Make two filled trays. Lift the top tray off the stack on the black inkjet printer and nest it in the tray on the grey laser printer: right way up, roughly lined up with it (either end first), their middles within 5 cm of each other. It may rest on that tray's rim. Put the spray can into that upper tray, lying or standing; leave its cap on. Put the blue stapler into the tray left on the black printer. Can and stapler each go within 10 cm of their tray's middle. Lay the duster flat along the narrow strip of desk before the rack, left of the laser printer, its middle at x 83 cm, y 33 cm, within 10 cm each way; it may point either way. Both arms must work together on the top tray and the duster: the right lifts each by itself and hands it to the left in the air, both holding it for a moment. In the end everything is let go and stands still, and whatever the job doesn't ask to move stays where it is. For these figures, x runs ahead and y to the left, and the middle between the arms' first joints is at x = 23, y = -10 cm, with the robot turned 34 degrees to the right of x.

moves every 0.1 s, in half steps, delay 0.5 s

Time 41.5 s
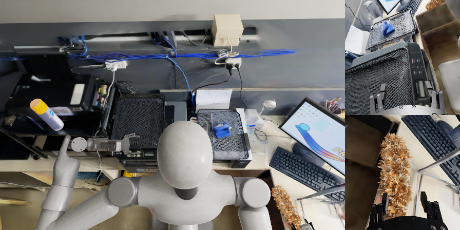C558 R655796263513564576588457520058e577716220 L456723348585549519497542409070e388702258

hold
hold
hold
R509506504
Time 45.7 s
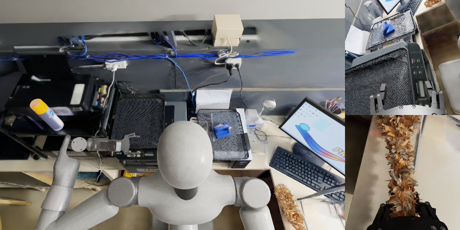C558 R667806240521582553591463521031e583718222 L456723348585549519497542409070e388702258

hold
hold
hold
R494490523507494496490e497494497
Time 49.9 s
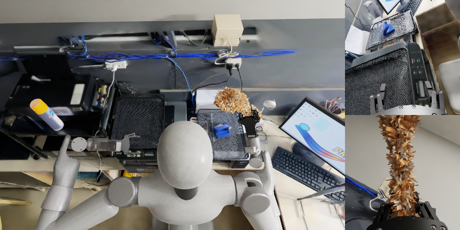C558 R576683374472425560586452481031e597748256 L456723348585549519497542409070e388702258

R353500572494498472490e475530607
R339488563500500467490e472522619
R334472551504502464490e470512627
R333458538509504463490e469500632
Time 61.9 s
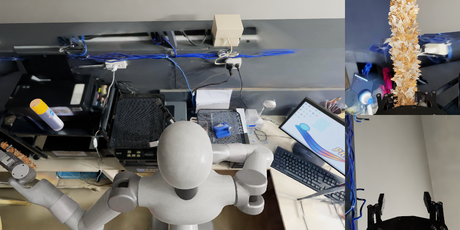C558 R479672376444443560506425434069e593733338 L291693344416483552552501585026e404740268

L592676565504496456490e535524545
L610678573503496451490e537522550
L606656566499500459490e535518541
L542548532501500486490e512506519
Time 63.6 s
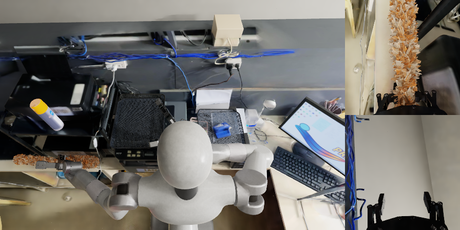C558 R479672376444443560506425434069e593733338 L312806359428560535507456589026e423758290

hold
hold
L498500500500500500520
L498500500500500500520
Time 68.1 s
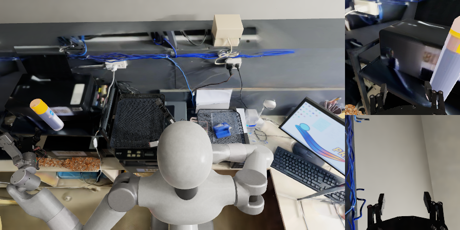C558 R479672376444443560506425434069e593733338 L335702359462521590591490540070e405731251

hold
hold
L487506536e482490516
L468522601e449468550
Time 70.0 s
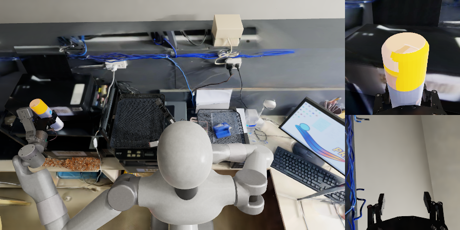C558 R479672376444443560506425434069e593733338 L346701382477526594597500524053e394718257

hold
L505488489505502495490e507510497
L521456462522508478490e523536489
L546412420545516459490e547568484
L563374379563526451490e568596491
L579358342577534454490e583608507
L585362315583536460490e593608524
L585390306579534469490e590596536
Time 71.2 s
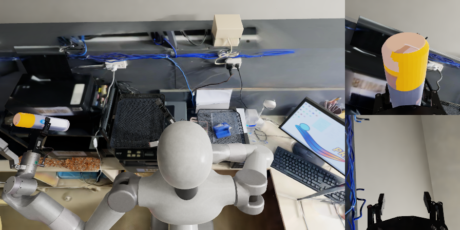C558 R479672376444443560506425434069e593733338 L364676354505481598590458488053e409738256

L503496497
L503496497
L503496497
L502496499
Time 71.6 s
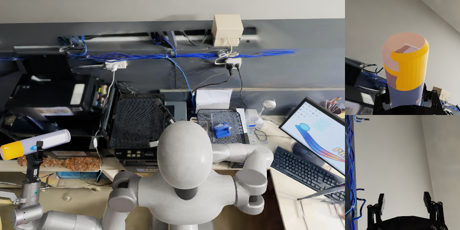C558 R479672376444443560506425434069e593733338 L376663326515445582580458457053e422752261

L502496499
L502496499
L502496499
L502496499
L502498499
L502498499
hold
L508496516497502503490e492496498
L530490565489506514490e468480495
L562492630477512529490e441458490
L606506677465518543490e418436489
L650536700461524552490e407418494
L688576695459532558490e404404506
L714618666461538559490e407394519
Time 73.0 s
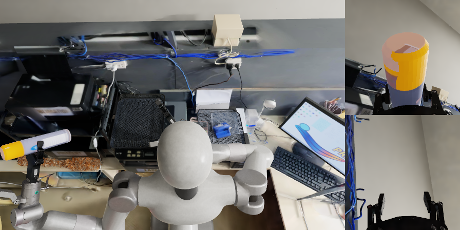C558 R479672376444443560506425434069e593733338 L377661328518446582581460456053e420750262

L722648620466542558490e419394530
L711664571470544550490e433400540
L679656526474540539490e451416544
L634628499481532528490e467436537
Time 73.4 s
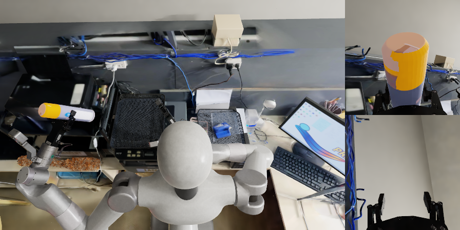C558 R479672376444443560506425434069e593733338 L401665364541476588585477453053e405737261

L578580490488520516490e482462524
L530534495494508507490e493486511
L504508501
hold
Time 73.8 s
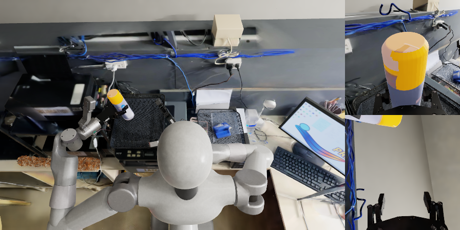C558 R479672376444443560506425434069e593733338 L444694386567516573574497433053e389717267

hold
hold
L498500501500500500518
L498500501500500500518
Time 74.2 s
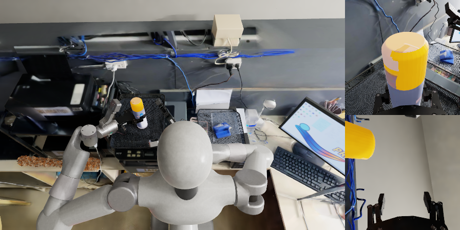C558 R479672376444443560506425434069e593733338 L459708385573528562565499424053e385710272

L500500500500500500515
hold
hold
hold
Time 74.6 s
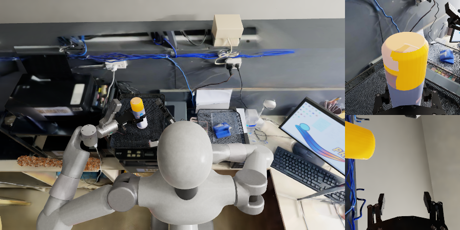C558 R479672376444443560506425434069e593733338 L459708385573528562565499424054e385710272

hold
hold
hold
hold
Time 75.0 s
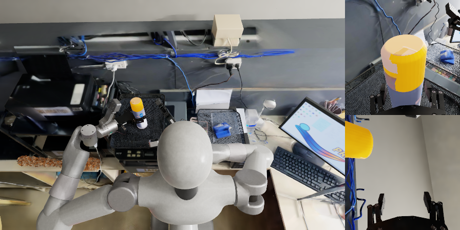C558 R479672376444443560506425434069e593733338 L458708385573528562565499424070e386710271

hold
L486490489e505508487
L453470462502502500500e517524461
L426456439502500499500e528534441
L430464450e527526449
L464484479e514510477
L490498498
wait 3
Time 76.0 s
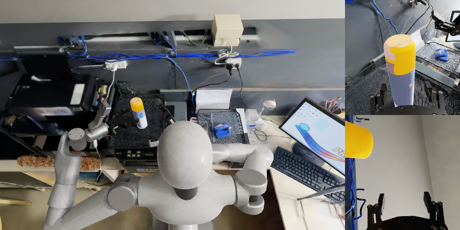C558 R479672376444443560506425434069e593733338 L449702376574527561564499423070e389714265

hold
hold
hold
hold
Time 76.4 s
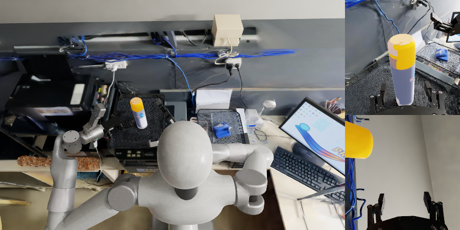C558 R479672376444443560506425434069e593733338 L447700375573527562565499424070e390715262

hold
hold
hold
hold
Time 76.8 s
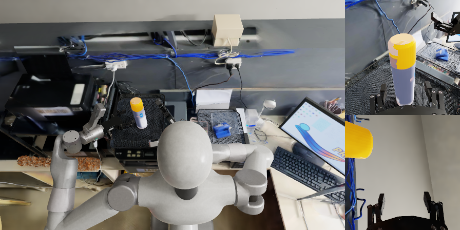C558 R479672376444443560506425434069e593733338 L447701375573527562565499424070e390715262

hold
hold
hold
hold
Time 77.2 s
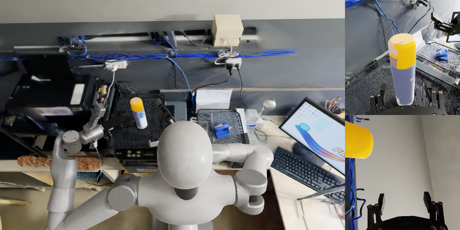C558 R479672376444443560506425434069e593733338 L446701375573527562565499424070e390715262

done
